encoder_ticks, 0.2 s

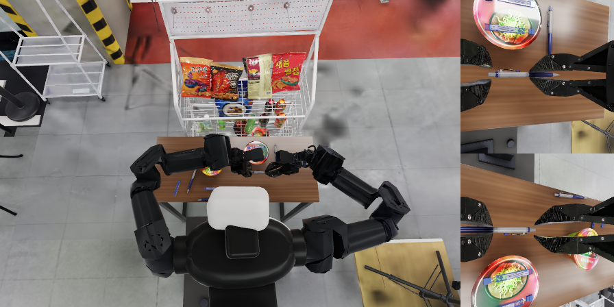R joints -34 -71 55 -118 -25 25 49, 354 -170 101, 2 61 -79, 100 -3 0, 8. L joints -71 21 -80 -109 52 73 -19, 357 -83 120, -1 -41 -91, -100 3 0, 16. Camera -11 23 1354, 35 -1 -94, -6 -100 -1
1659,1238,2675,710,1766,2336,2604,8,1243,2290,1142,805,2640,2875,1829,16

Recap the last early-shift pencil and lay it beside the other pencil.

1659,1238,2675,710,1766,2336,2604,0,1238,2303,1147,792,2645,2878,1824,17
